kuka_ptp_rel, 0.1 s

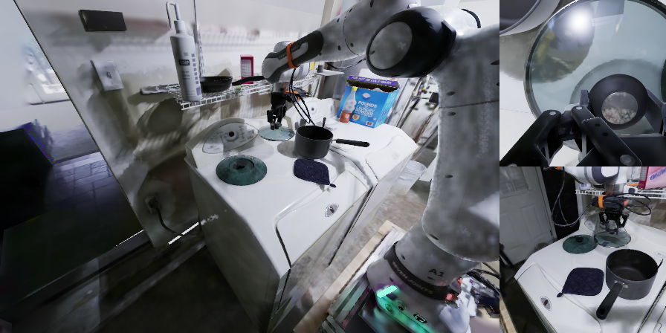R joints -7 27 -5 -87 2 113 -24, 674 -128 149, 0 0 -100, -22 97 0, 54. Camera 79 477 499, 65 -49 -58, -59 -81 1

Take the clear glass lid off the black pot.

PTP_REL {A1 -0.02, A2 0.89, A3 0.09, A4 -0.86, A5 0.05, A6 1.75, A7 0.03}
GRIP(14.1)
